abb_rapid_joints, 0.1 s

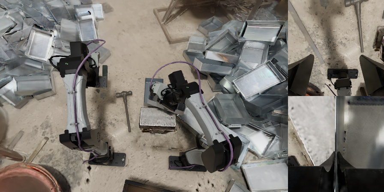R joints 22 77 75 -66 -21 -46, 241 -84 190, 18 46 -87, 95 -32 3, 3. L joints 11 86 111 -87 5 9, 280 266 307, 48 1 -88, 2 -100 0, 87. Camera -142 5 919, 52 3 -85, 6 -100 0
T_ROB_R: MoveAbsJ [21.8,77.3,74.8,-66.3,-21.2,-46.4], vmax, fine, tool0;
T_ROB_R: g_MoveTo 2.6;
T_ROB_L: MoveAbsJ [11.2,86.3,111.3,-86.7,4.6,9.0], vmax, fine, tool0;
T_ROB_L: g_MoveTo 87.0;

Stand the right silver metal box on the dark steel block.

T_ROB_R: MoveAbsJ [28.8,72.0,70.0,-69.8,-23.1,-48.4], vmax, fine, tool0;
T_ROB_R: g_MoveTo 0.0;
